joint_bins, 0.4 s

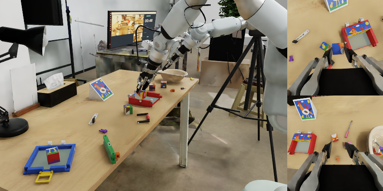R joints 40 27 -77 105 128 -27 43, 616 -260 139, 64 8 -76, 5 -100 -6, 46. L joints -65 -70 117 -93 -155 20 -23, 610 96 107, 45 -11 -89, -26 -97 -1, 37. Camera 121 1120 484, 40 -86 -33, -91 -42 0

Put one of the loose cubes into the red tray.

128 128 128 128 128 128 128 121 151 117 93 143 105 117 78 69
